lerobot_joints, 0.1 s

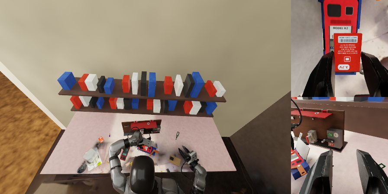R joints 18 -42 -51 -23 55 27 54, 237 -265 182, 84 54 -7, 54 -84 -1, 29. L joints -94 42 -76 -2 -23 51 -70, 278 20 59, -10 -25 -96, -97 26 3, 33. Camera -69 12 1021, 70 1 -72, 4 -100 3
{"right_j1.pos": 18.3, "right_j2.pos": -41.7, "right_j3.pos": -50.8, "right_j4.pos": -22.6, "right_j5.pos": 55.5, "right_j6.pos": 27.4, "right_j7.pos": 53.8, "right_grip.pos": 37, "left_j1.pos": -93.9, "left_j2.pos": 41.8, "left_j3.pos": -75.7, "left_j4.pos": -2.2, "left_j5.pos": -22.8, "left_j6.pos": 51.3, "left_j7.pos": -70.4, "left_grip.pos": 41}

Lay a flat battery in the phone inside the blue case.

{"right_j1.pos": 18.3, "right_j2.pos": -41.7, "right_j3.pos": -50.8, "right_j4.pos": -22.6, "right_j5.pos": 55.5, "right_j6.pos": 27.4, "right_j7.pos": 53.8, "right_grip.pos": 39, "left_j1.pos": -94.3, "left_j2.pos": 41.4, "left_j3.pos": -75.7, "left_j4.pos": -1.5, "left_j5.pos": -23.0, "left_j6.pos": 50.6, "left_j7.pos": -69.3, "left_grip.pos": 28}
